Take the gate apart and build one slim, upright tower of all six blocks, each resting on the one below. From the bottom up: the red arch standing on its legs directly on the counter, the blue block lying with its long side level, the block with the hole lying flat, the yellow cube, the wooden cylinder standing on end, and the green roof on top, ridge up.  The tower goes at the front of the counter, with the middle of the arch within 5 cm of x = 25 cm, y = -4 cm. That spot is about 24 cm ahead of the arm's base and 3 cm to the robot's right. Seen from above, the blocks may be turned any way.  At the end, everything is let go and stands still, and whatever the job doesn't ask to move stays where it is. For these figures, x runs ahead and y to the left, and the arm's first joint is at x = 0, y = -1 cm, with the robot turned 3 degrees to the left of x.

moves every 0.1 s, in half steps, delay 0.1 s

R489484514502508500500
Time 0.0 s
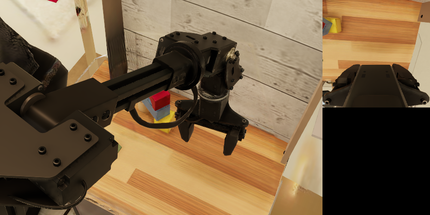C555 R519633325502599487408507538051

R478460532508512502500
R466460550510516500500
R455468565510520500500
R444474569510514500500
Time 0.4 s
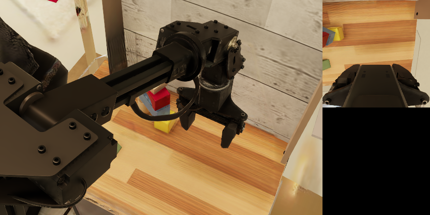C555 R518630329501599489415507552051

R439480572510512500500
R437486572508514502500
R438490570506512501500
R454492546
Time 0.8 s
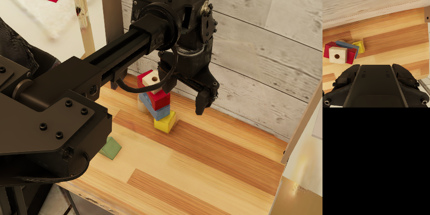C555 R511627341502600495425505566051

R458496539504502503500
R460498539506508501500
R458498541506506501500
R460498537504502501500
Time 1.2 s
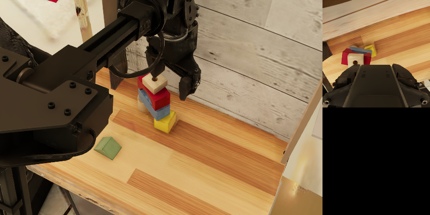C555 R506628347502600496430504572051

R465496532504500501500
R472504521504498503500
R477506516506498503500
R479506514
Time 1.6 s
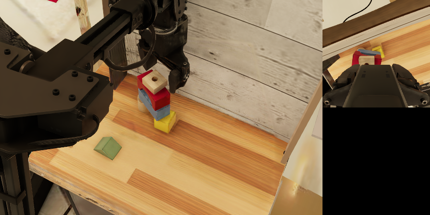C555 R503629351502600497433503574051

R479506512504498503500
R477510512504498503500
R477508512
R478502510
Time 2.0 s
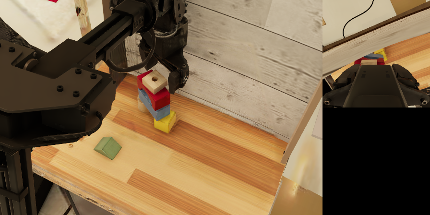C555 R503631352502600499435502576051

R478498508
R480496506
R480494508
R480492508
R480494508
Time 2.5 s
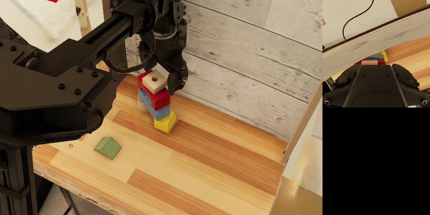C555 R503632353501600499435501576051

R485494505
R493494503
R498498502
hold
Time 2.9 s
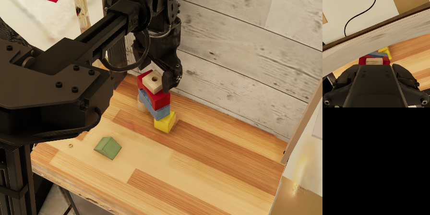C555 R501632353500600499433501575051

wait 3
R496506499
R494514497
R496510499
R498510500
R500514500
R498518498
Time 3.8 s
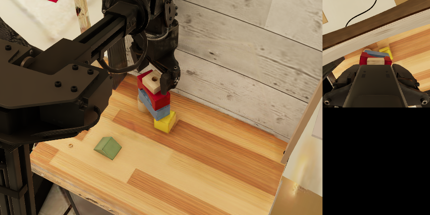C555 R500633353501600500433500574051

R500520500
R500514500
R500508498
R498504500
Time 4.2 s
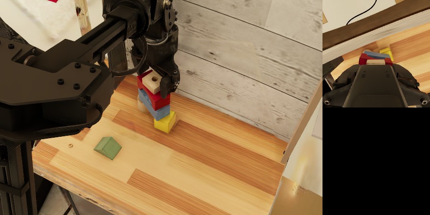C555 R500636353501600500433500574051

hold
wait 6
R502502500500500500467
R500500500500500500467
R500500500500500500480
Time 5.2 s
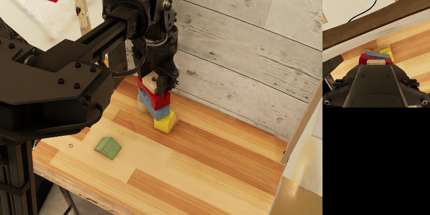C555 R500636353501600500433500574034

R500498500500500500490
R500498500500500500490
R500500500500500500490
R507478495500494500490
R512456488500488500490
R534460472500476500490
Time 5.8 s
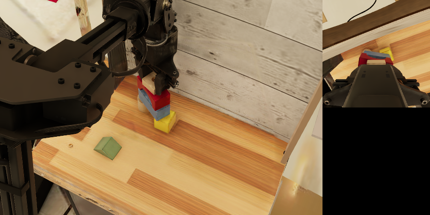C555 R500636353500600499431501573029

R557468460502470498490
R549482467502486498490
R561500459500490500490
R573512447498478500490
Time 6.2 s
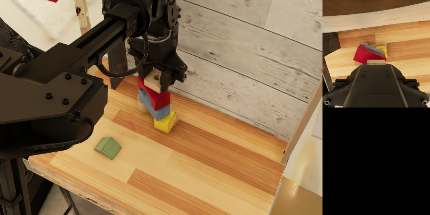C555 R501631350500600499416500554029

R563506457500490498490
R563516459502490498490
R565530457502476498490
R554524462500490500490
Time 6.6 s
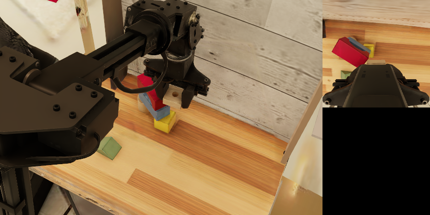C555 R509635344500600499407500536029

R552534463500490500490
R548548464500478498490
R539542467498490500490
R534538472498492502490
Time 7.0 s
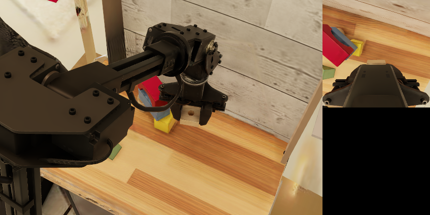C555 R514640340501600501402501520029

R532538480500488500490
R529540477498490500490
R525534476498494502490
R522518480
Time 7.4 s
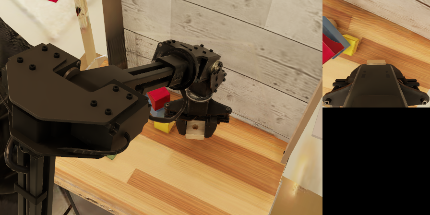C555 R516647338501600500400501509029

R524514482500502500490
R523514486
R521516484500504500490
R519518483500502500490
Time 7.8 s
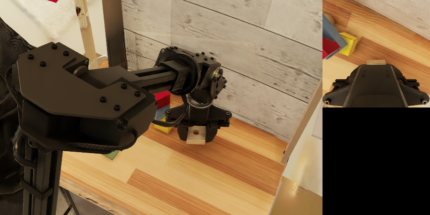C555 R516651338500600500400500503029

R519518483
R521518484500504500490
R521512484
R521504486
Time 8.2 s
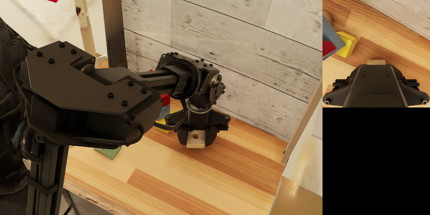C555 R516654338501600500400501500029

R521502486500506500490
R521500486500506500490
R519500485500506500490
R521500486500508500490
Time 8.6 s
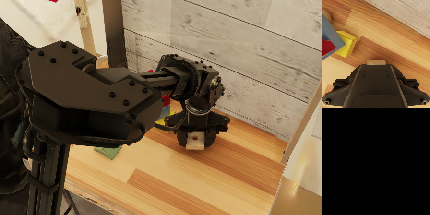C555 R517655337501600500400501500029

R516500489500506500490
R509500494
R505500497
hold
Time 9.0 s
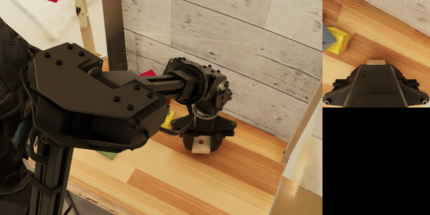C555 R519655336501600500400501503029

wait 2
R502504500
R504510499
R505510497
R502512498
R500512500
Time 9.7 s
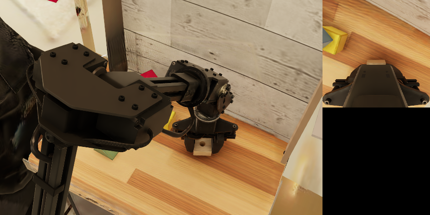C555 R519656336501600500400501503029

R498516500
R498516500
R498510498
R498508498
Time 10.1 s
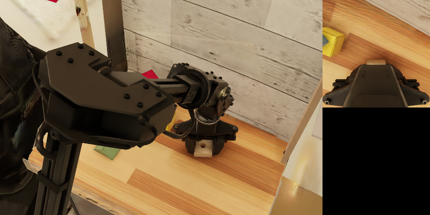C555 R520658336501600500400501503029

R496508497
R498506498
R496508497
R496508497
R500500500
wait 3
R500498500500500500523
R500494502500500500523
R500496500500500500516
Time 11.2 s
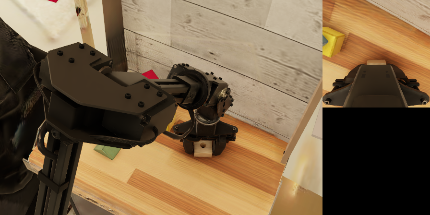C555 R520658336501600500400501503042

R502490502
R500468502502496498500
R500448502
R497426506500482498500
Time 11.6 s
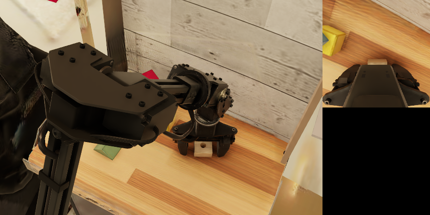C555 R519658335500600499400500502050

R493408513502468498500
R483404525505462497500
R471406533505460495500
R455418544503458496500
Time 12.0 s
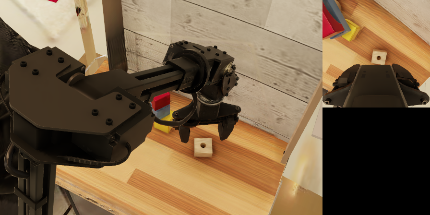C555 R519645335498600498401498487050

R443424552505456497500
R425446561503454496500
R421458562503456496500
R433470550503464496500
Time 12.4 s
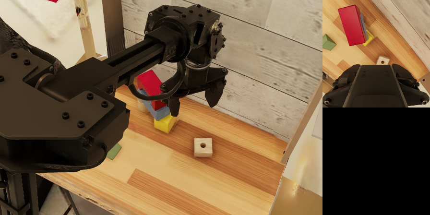C555 R513634341498600498406498467050

R439486541502474498500
R444496536500480498500
R446498537500482498500
R449500533500484498500
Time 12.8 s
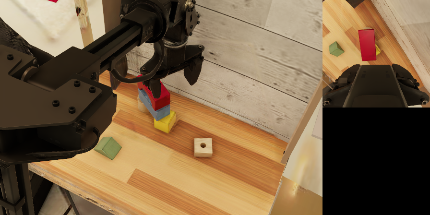C555 R505631349500600500412500453050

R459498523500488498500
R466500516500488498500
R473504515500490498500
R473508513500492498500
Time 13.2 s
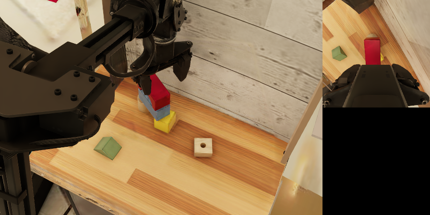C555 R502633351499600499413499451050

R473508513502492498500
R473506513502492498500
R473506511502492498500
R473504511502492498500
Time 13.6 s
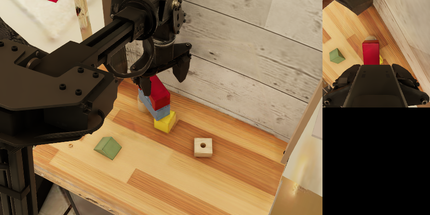C555 R502635352500600500413500451050

R474498507500490498500
R476494510500490498500
R476494510500492498500
R476494510500492498500
R476494510500492498500
